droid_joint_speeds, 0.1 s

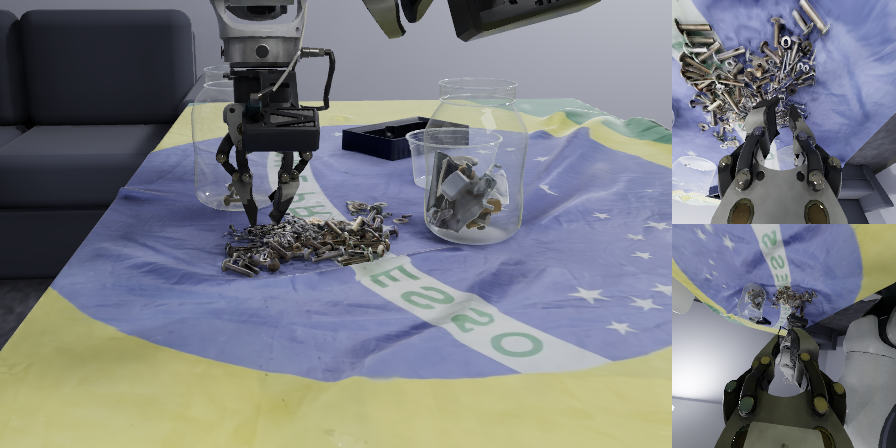R joints 45 -44 -69 -83 123 44 36, 447 -256 243, 4 61 -79, -95 -22 -21, 14. L joints 24 -70 1 -83 36 -21 -64, 358 33 29, 0 -13 -99, -100 -4 1, 12. Camera 371 -774 266, 7 95 -29, 100 -7 0

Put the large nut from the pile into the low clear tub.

[0.00, 0.00, 0.00, 0.00, 0.00, 0.00, 0.00, 0.88, 0.01, 0.00, 0.01, 0.03, 0.00, -0.03, 0.02, 0.89]
